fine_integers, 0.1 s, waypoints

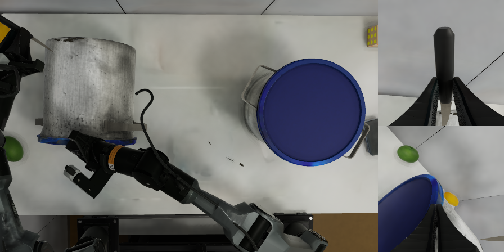R 299 290 266, 15 86 -50, 57 34 75, 0. L 542 373 328, 92 -18 -35, -3 -92 38, 17. Camera 407 33 1097, -8 -2 -100, -1 -100 2
29877,29029,26643,-8808,-24158,-14667,0,54217,37295,32760,23194,2658,15343,1734

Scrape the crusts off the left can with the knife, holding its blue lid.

29892,28922,25969,-8728,-24288,-14486,0,54212,37183,33081,23114,2631,15385,0
